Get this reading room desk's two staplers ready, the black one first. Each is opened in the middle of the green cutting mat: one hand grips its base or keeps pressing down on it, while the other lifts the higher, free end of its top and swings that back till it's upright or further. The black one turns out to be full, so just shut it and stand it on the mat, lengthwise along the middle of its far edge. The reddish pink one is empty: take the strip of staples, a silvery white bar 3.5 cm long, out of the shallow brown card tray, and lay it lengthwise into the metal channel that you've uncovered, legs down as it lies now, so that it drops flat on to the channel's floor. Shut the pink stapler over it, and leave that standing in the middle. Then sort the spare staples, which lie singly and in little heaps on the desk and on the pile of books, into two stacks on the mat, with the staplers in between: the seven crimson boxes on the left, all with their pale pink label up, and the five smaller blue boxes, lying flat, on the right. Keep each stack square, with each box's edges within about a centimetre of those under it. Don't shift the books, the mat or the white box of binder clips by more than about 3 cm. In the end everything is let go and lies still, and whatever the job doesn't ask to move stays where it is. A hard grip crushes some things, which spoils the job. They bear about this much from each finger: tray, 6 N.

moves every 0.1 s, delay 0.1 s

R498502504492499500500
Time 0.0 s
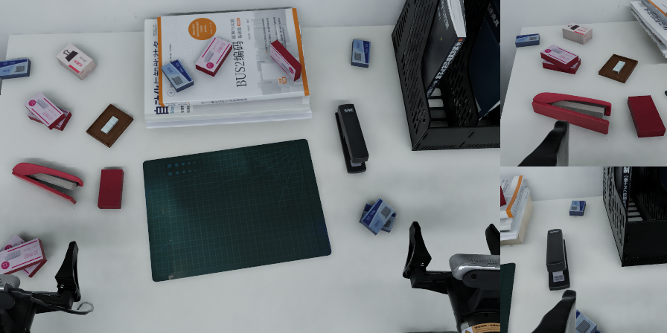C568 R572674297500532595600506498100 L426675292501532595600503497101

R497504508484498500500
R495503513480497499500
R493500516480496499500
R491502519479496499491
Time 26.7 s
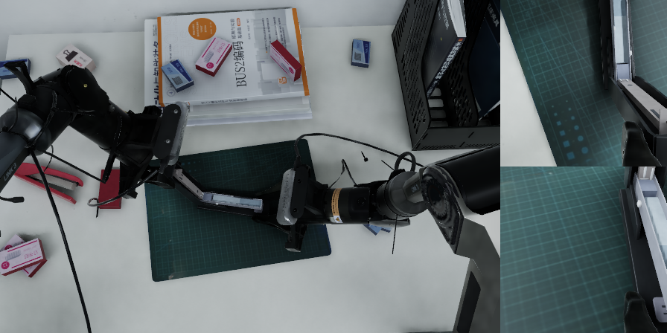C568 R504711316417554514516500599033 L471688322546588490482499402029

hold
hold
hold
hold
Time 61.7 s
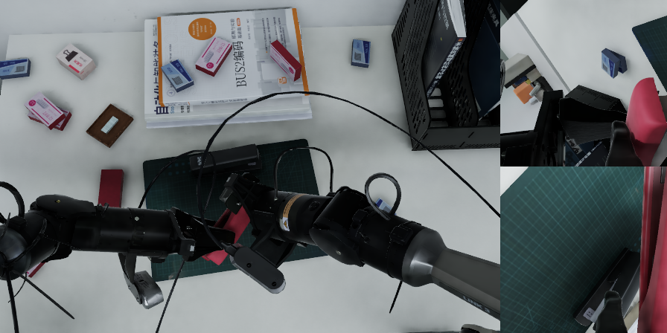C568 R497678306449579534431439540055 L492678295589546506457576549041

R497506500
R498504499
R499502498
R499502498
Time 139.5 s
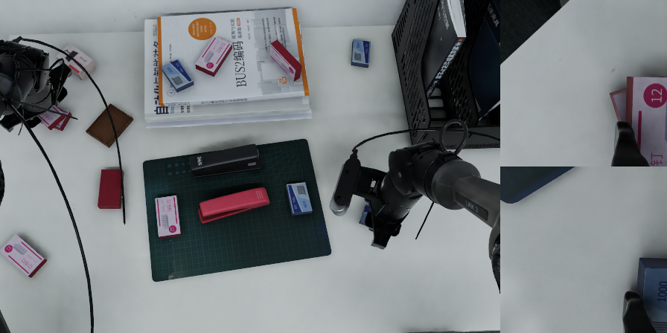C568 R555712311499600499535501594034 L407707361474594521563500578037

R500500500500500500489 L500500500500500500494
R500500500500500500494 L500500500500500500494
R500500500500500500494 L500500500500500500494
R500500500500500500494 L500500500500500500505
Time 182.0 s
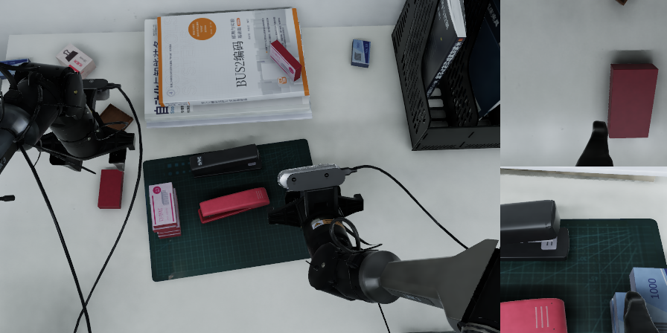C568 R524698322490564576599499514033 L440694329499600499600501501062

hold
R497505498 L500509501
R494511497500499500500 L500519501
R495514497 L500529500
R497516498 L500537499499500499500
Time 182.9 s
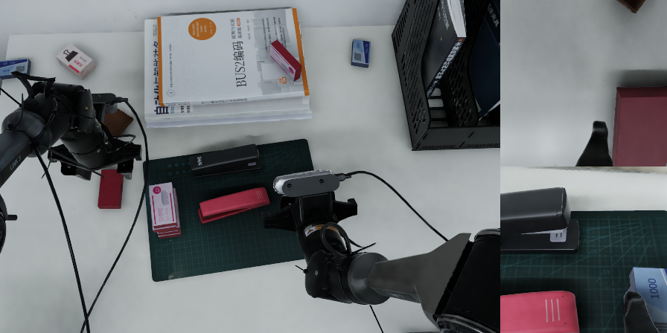C568 R522702322488563576599501515033 L440706329501600499600499501062

R502506499 L499517497
R502505499 L499511497
R502505499 L499507497
R502505499 L499506497
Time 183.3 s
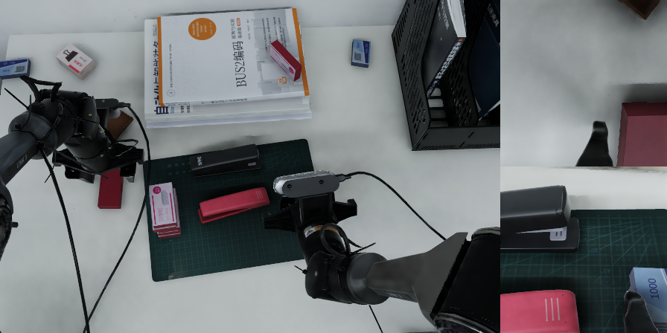C568 R522702322488563576599501515033 L441710330501600499600499502062

R501504500499500499527 L499506496499500500494
R501503500500500499527 L499506496499500500494
R500502500500500499516 L499505497499500500489
L499504498499500500489
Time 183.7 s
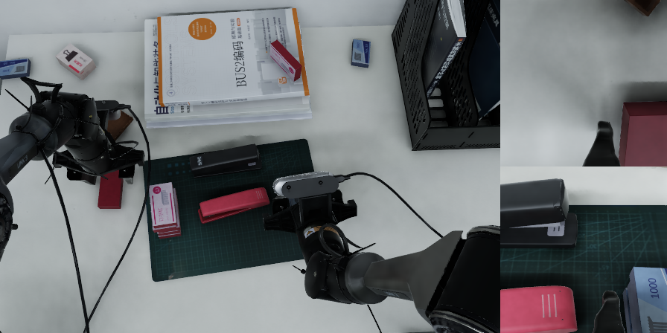C568 R522703322489564576599499515058 L440711329501600499600499501055

L499502499500500500489
L499501500500500500489
L499500500500500500489
L500499500500500500489
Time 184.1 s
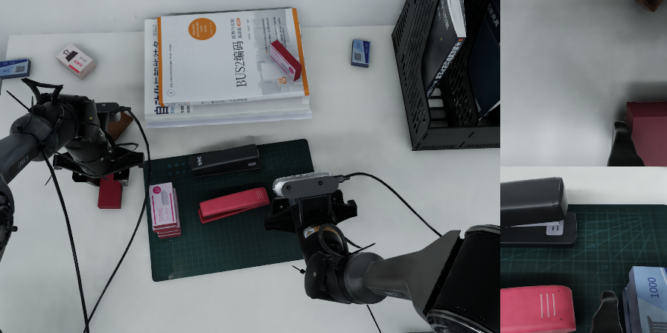C568 R522704322489564576599499515059 L440712329501600499600499501038

L500500500500500500489
L500500500500500500494
L500499500500500500494
L500500500500500500494
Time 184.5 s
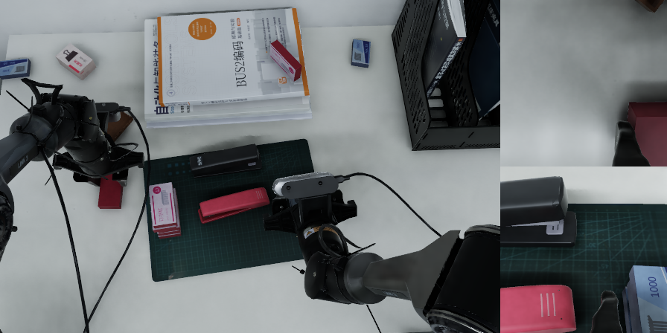C568 R522704322489564576599499515059 L440712329501600499600499501036

L500500500500500500505
hold
hold
R501492492
R502485484
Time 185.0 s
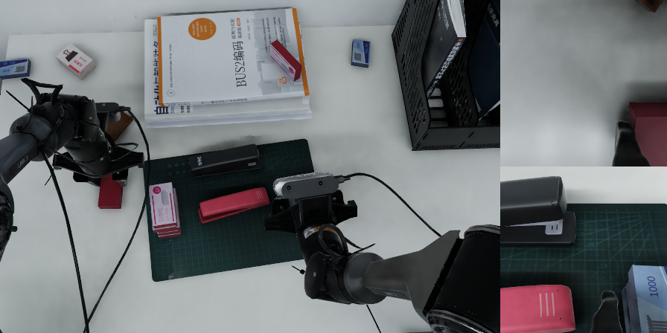C568 R522703321489564576599499515059 L440712329501600499600499501036

R501478479498501506500
R500475478496502511500
R495477484493503517506
R492481490491503520506
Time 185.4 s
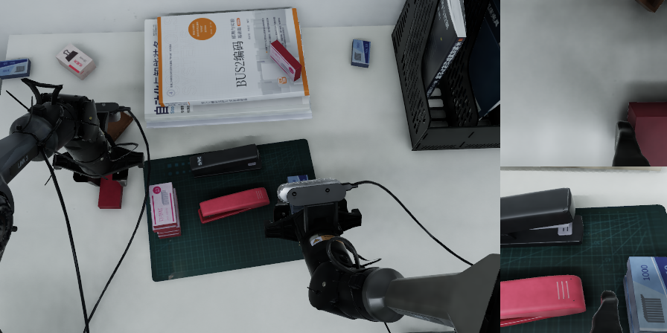C568 R521696316486564575599507513060 L440712329501600499600499501036

R488482494490502522506 L500489500
R487481497490503523500 L501478500
R484478498490503524505 L504468499508501501500
R483476499490503525500 L507461499516503502500
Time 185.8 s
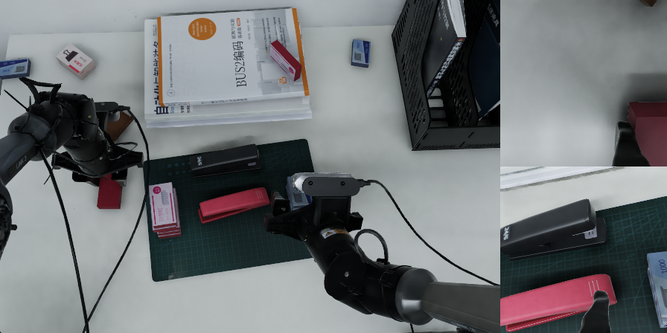C568 R519691314474568569595529507068 L440709328501600499600499501036

R482476499489502525506 L510464497521504502500
R483475498489501524505 L511469497523505502500
R482474498489500524506 L512472498524505500500
R480471498489500524505 L512472499525505498500
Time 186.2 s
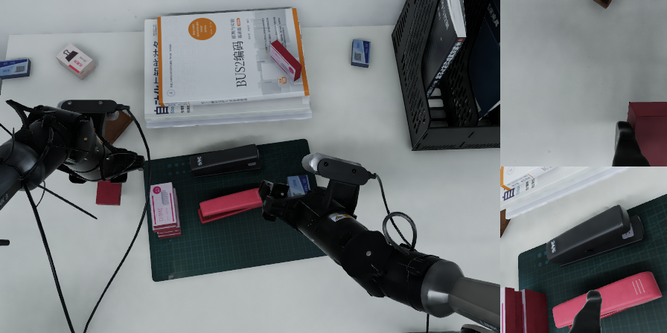C568 R513684314458567561584555497076 L444698326499598522600501497036

R479469498488499524507 L513471499525505495500
R478467498488498524505 L514471499525505494500
R476464498488496524507 L515470499525505492500
R476462497487495523505 L516469499524506491500
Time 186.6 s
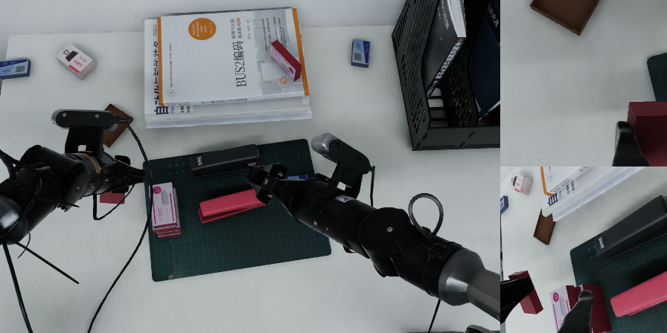C568 R508677314444563554569571488084 L447691325504590544600499493036

R476461497487493522507 L515468499524506489500
R477461496488492521505 L515467499524506488500
R477461496487490520505 L515466498523506487500
R478464496486489520500 L517465498522506486500
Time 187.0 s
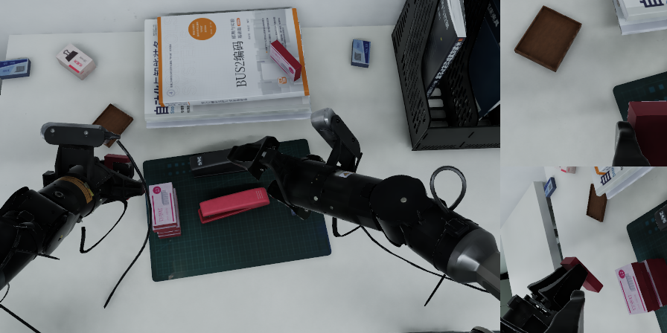C568 R501665315427555541552583480092 L450683324516575564599491486036

R478466495484488519500 L519464496521507485500
R479466494484487518500 L520463495520508484500
R479465494485485516500 L521463493519510483500
R480465495485484515500 L522463491517511482500
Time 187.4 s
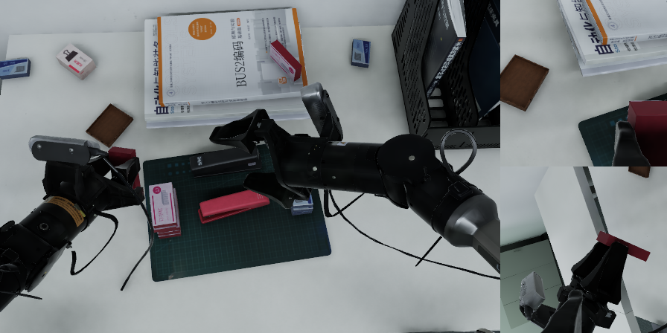C568 R494655315414545524538588471094 L455673322530556577595480478036

R484470494487485513500 L523462489515512481500
R488476494489487510500 L522461488514513480500
R493484494493491506500 L521461488513513480500
R497490495497495504500 L521463488511513482500
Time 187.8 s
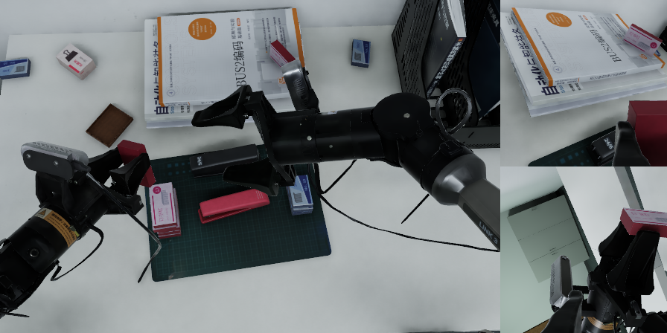C568 R488646314407535505531587463094 L462661320550532580585465461036

R500494496499497502500 L516471490509510487500
R500495497 L513475491507509489500
R500495497 L511478492505509490500
R501496497 L511479492504509491500
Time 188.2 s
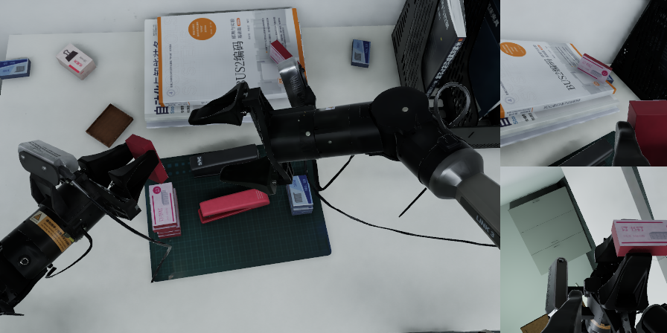C568 R488645314406535504531587463094 L466654318560520578577459451036

R501497497 L510482493504508493500
R500498498 L509484495504506494500
L508484496503506495500
L507486497502506495500
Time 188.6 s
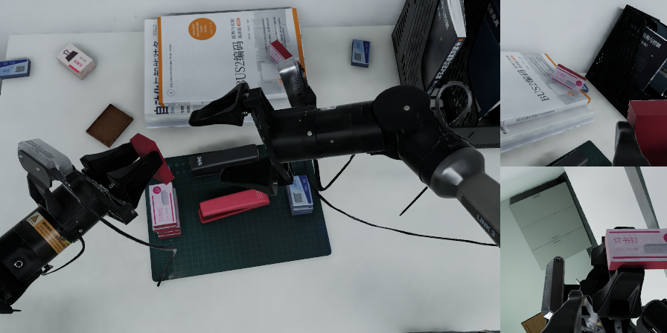C568 R488645313406534502531588463094 L468650316566512574570455445036

L507486497502506495500
L507486497503506495500
L506488498502504496500
L504491499502503498500
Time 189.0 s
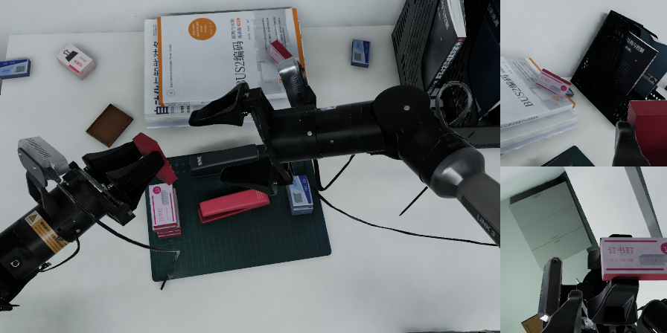C568 R488645313406534502531588463094 L469648315570509571566452441036

L503493500
L503493500
L503493500
L503493501
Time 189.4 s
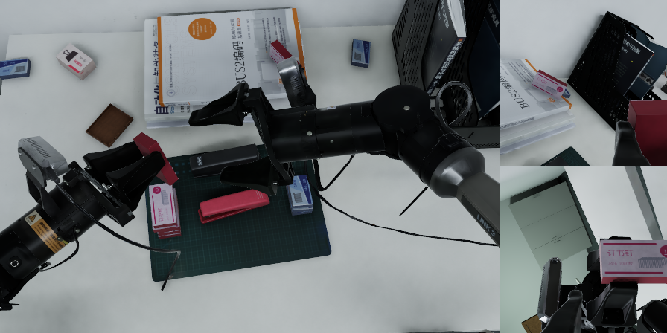C568 R488645313406534502531588463094 L469647315570508571565452441036

L503495500
L502497500
hold
hold
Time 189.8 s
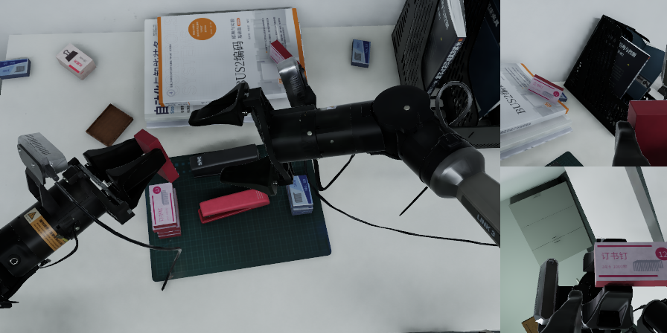C568 R488645313406534502531588463094 L470646315571507570564453440036

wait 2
R491502500
R482504501
R475507502501501501500
R474509504
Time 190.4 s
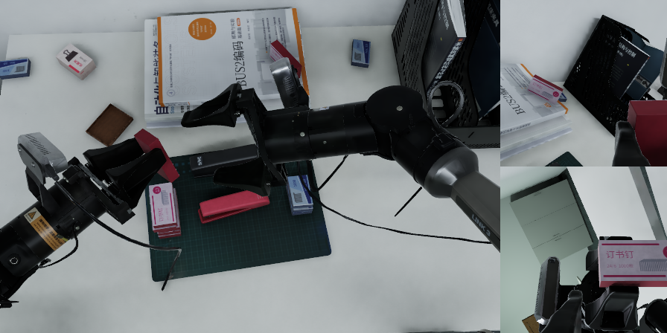C568 R485645313406533501530588463094 L470646315571507570564453439036

R479508505
R483508506
R486508505
R487508505
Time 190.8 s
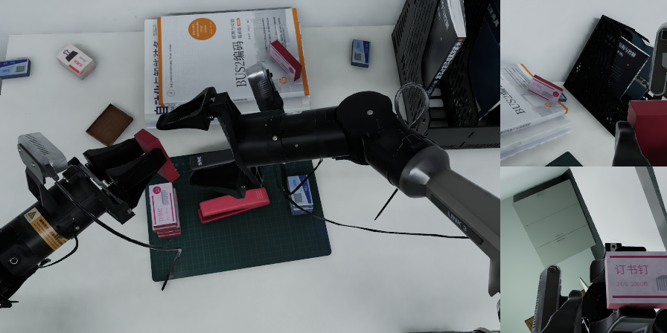C568 R478646313405532502529588463094 L470646315571507570564453439036

R489507504
R492506504
R493506504
R492506504
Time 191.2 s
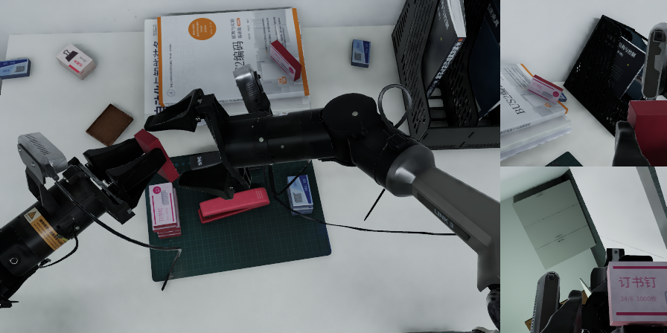C568 R474648313405532502529588463094 L470646315571507570564453439036

R491506504
R493506503
R496505503
R498505503
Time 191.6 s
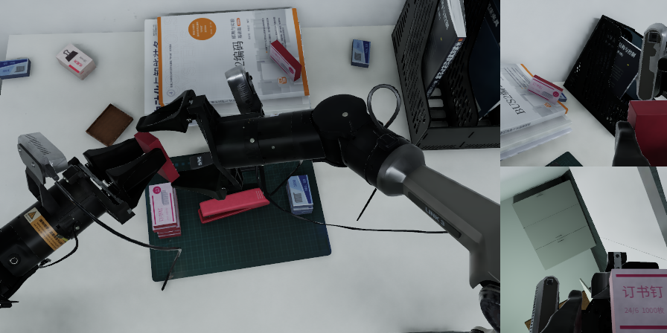C568 R472648313405532502529588463094 L470646315571507570564453439036

R499504504
R500504503
R500504503501501499494
R500504502501500499494
R500503501501500500489
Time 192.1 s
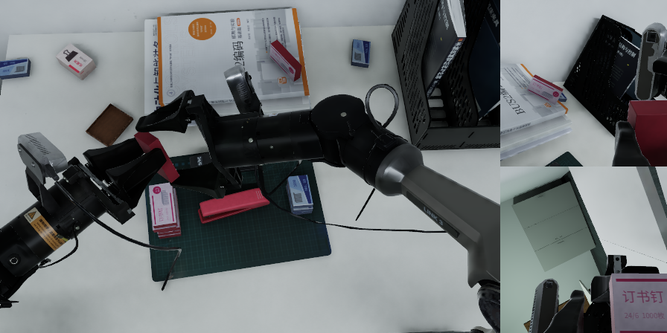C568 R471649314406533503530588463089 L470646315571507570564453439036

R500502501500500500489
R500500500500500500489
R500501500500500500489
R500501500500500500489
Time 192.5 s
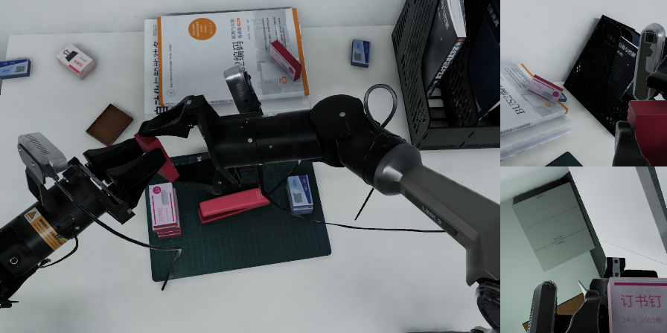C568 R471649314406533503529588464072 L470646315571507570564453439036

R501501500500500500489
R501500500500500500489
R500500499500500500494
R500500499500500500494
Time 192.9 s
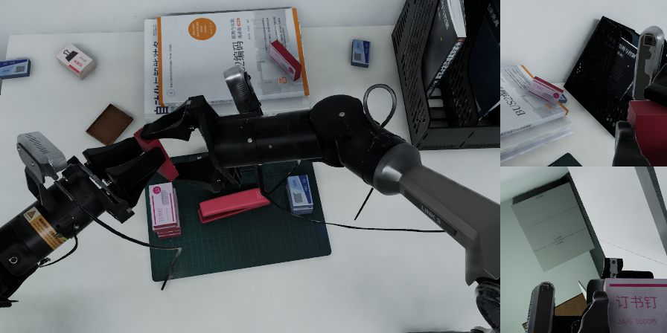C568 R471649314406533503530588464067 L470645315571507570564453439036

R500500499500500500494
R500500500500500500505
hold
hold
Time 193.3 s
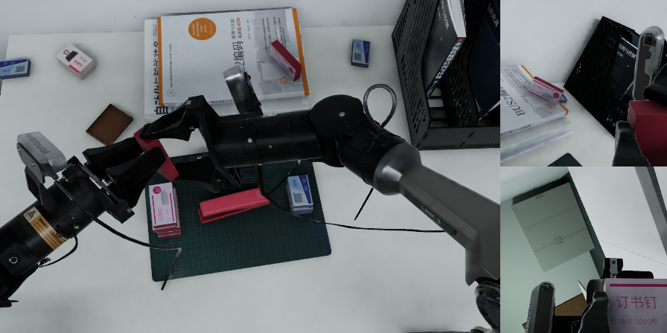C568 R471649314406533503530588464068 L470645315571507570564453439036

L500501500500500500527
L500501500500500500527
L500501500500500500516
hold
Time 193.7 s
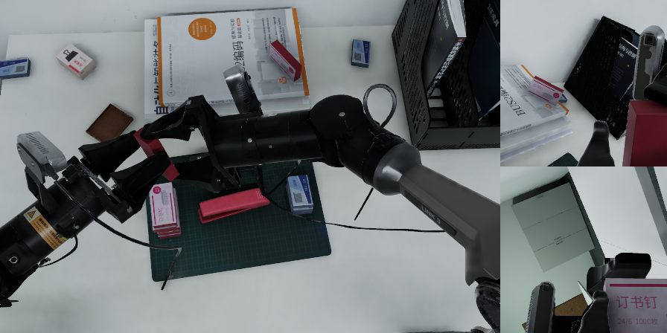C568 R471649314406533503530588464068 L470645315571507570564453439061

hold
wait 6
L492499493
L484499486
L476499480500499500500
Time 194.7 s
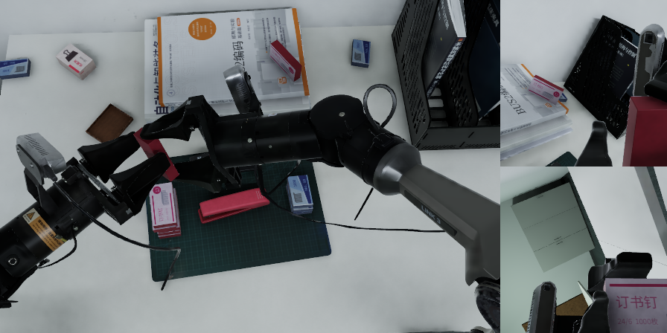C568 R471649314406533503530588464068 L469646315571507570564453440062

L474500476500499501500
R500505500507497498500 L474506489500494503500
R499510500514494496500 L475512504500490505500
R498514500519492495500 L475515516500486507500
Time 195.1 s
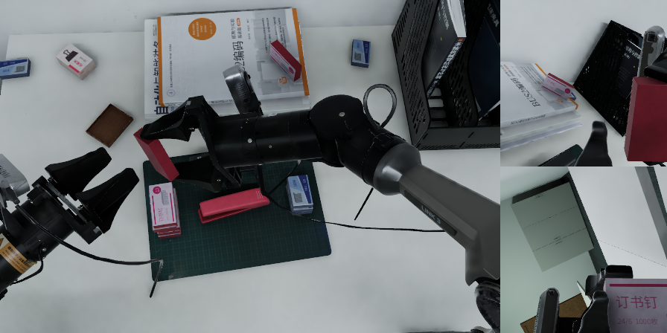C568 R471650314406533503531590469068 L459647310566507575568453444062

R498517500522490494500 L474516522500484509500
R498518500522490493500 L472517526499483509505
R498518500523489493500 L471518528497483510505
R497517500523489494500 L472519528496484510500
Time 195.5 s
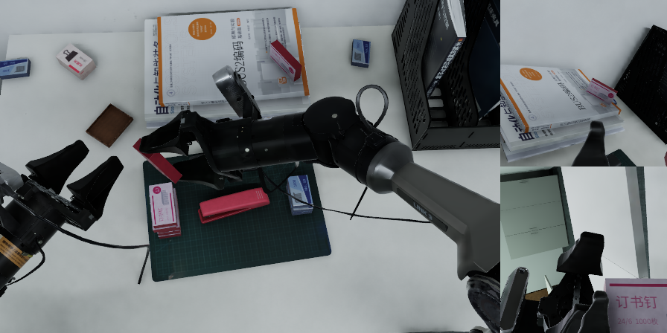C568 R471656314408538501538592494068 L451652317552513585581460457067

R497516501523488494500 L472518528496485511500
R497515502523488495500 L472515529496486512500
R497515502523488495500 L473513529495487512500
R497514502523488495500 L473513528494487512505
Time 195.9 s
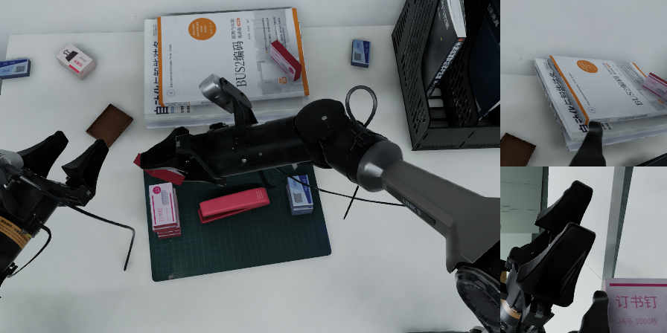C568 R470661313409542499542589517068 L443658324538523590589466470067

R497513502523487495500 L473513528494488513505
R497513502523487495500 L472514527493488513500
R497513502523487495500 L473514527493489513500
R496514502523486496500 L473513527492489512500
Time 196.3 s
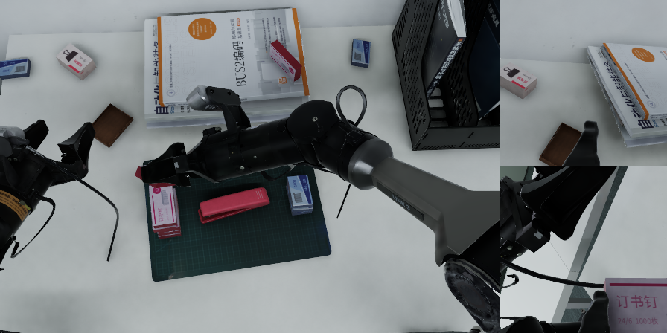C568 R470666313412547497541580543068 L434665332523536591596477485071

R496514502523486496500 L473513527491490512500
R497514502523486496500 L473513527490491511505
R497513502522486496500 L474513527490491511505
R497513503522485496500 L473512527490491510500
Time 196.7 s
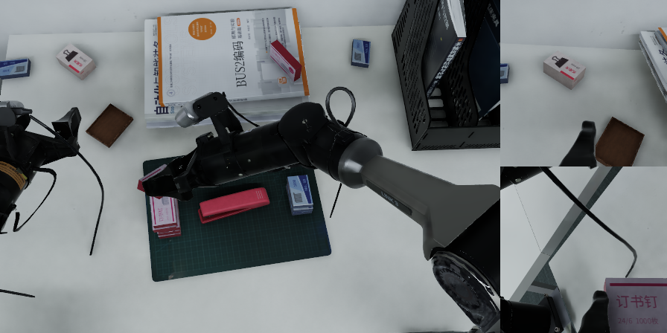C568 R469671313414551495536567565068 L426670340508548587599488498074

R497513503522485496500 L471512526490491510500
R497514503522485496500 L471512526489491509500
R497514502522485497500 L471512526488492508500
R496514502521484497500 L472513525489491508505
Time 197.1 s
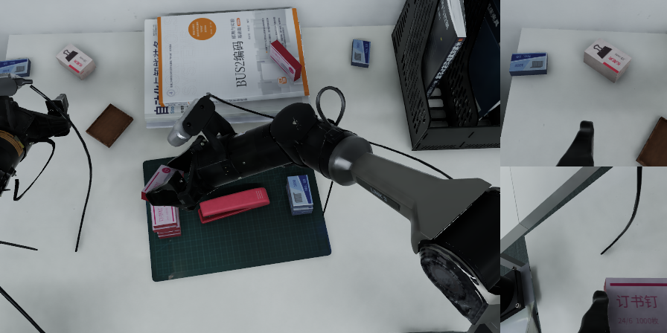C568 R469676313417555493526549583068 L417676349495559581600498508075

R497508502515489498500 L481507516493494506505
R498503502509494499500 L489501508497497503500
R499500502505497499500 L494496504
R499499503503499500500 L496494503
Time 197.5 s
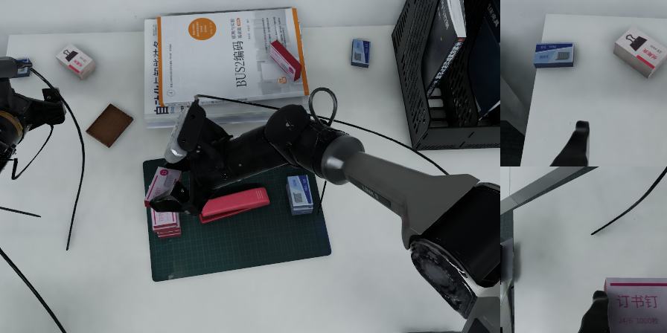C568 R468679313419558492517536592068 L412680353488565575599504513079

R499499503 L497494503
R498499502 L497494503
R499499502 L497495502
R499499502 L498497501
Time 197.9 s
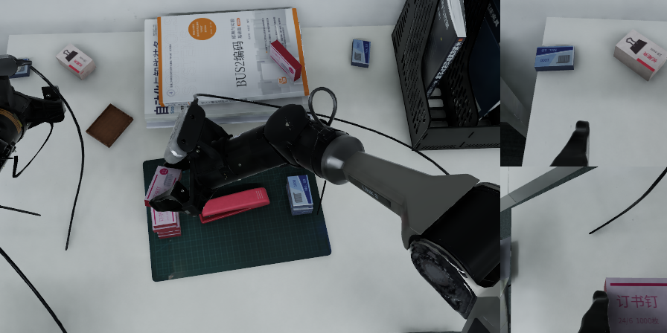C568 R468678314419558492516535592068 L412679354488565575599504513079

L498498500
L498499500
hold
hold
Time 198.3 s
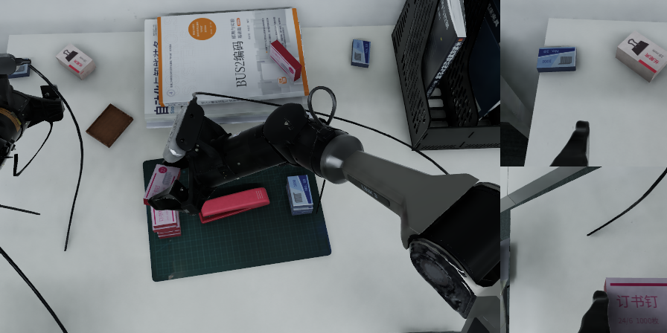C568 R468678314419558493516535592068 L412679354487565575599505513079

hold
R500505500505495499500 L493501507497498502500
R499509500510491498500 L486503513495497503500
R498512499514488497500 L480507518492496503500
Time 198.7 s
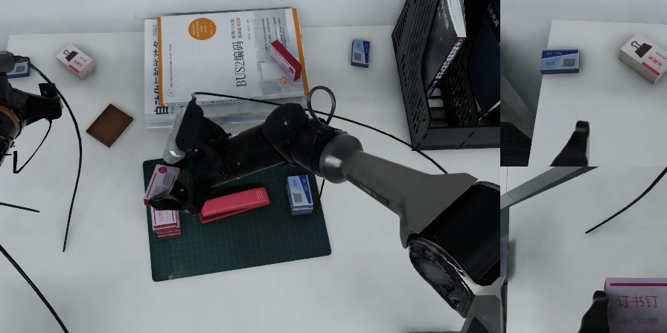C568 R468679314419558492514532594068 L410679355485565574599506514079

R498513498516486497500 L477511519489496503500
R498513499516486497500 L478516520487497502500
R498513500516486498500 L479519520487497500500
R498512500515486498500 L480522520487498499500
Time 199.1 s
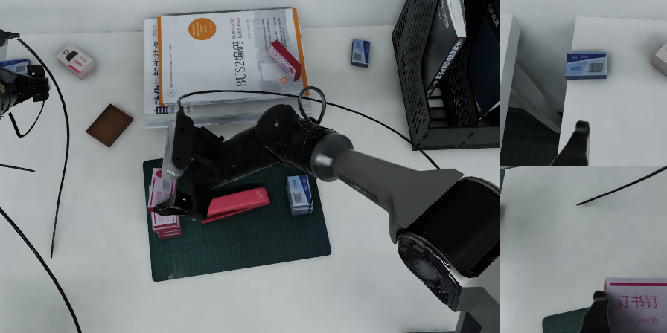C568 R467684314423563490498513599068 L402682363480574565598511518079

R498511500515487498500 L480522520488499497500
R499507499510491499500 L481522521489500496500
R500503499505495499500 L483520519490501495500
L489515513493501496500
